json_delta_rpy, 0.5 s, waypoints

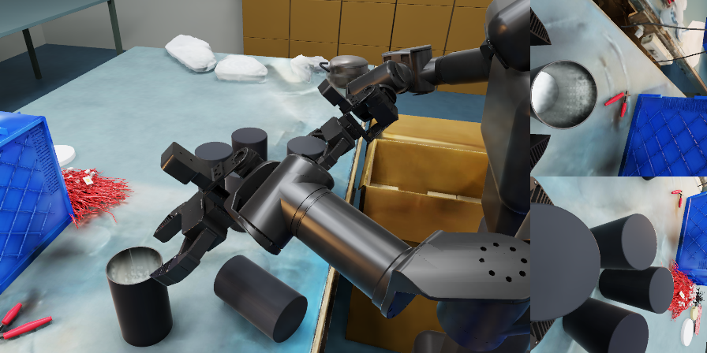R 467 -33 122, 71 29 -64, 38 -92 1, 87. L 621 387 156, 70 32 -64, 41 -91 0, 94. Camera 294 863 663, 23 -82 -53, -96 -27 -1

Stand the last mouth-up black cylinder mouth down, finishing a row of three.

{"right": {"position": {"x": 19.9, "y": -3.4, "z": -3.3}, "rotation": {"roll": -0.3, "pitch": 0.4, "yaw": -0.1}, "grip": 0.80}, "left": {"position": {"x": 13.2, "y": 0.8, "z": -17.0}, "rotation": {"roll": 0.0, "pitch": -0.1, "yaw": -0.2}}}
